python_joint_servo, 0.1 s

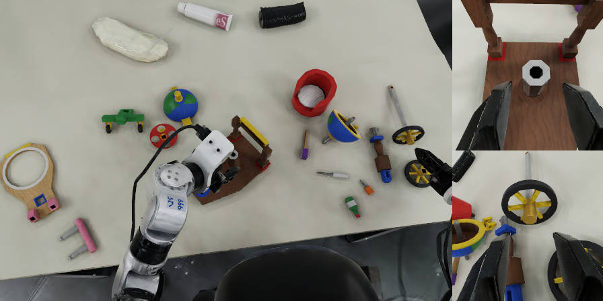R joints -9 -50 -35 26 62 53 28, 284 -385 54, 89 11 -45, -23 -74 -63, 35. L joints -44 22 -15 -19 5 72 -49, 317 13 70, 43 -65 -63, -83 -56 1, 43. Camera 94 49 686, 37 -5 -93, -13 -99 0
right.servo_j([-0.152, -0.879, -0.610, 0.458, 1.086, 0.920, 0.495])
right.gripper.move(0.035)
left.servo_j([-0.772, 0.391, -0.256, -0.323, 0.081, 1.255, -0.853])
left.gripper.move(0.043)

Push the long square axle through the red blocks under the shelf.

right.servo_j([-0.205, -0.877, -0.600, 0.544, 1.089, 0.924, 0.510])
right.gripper.move(0.034)
left.gripper.move(0.044)
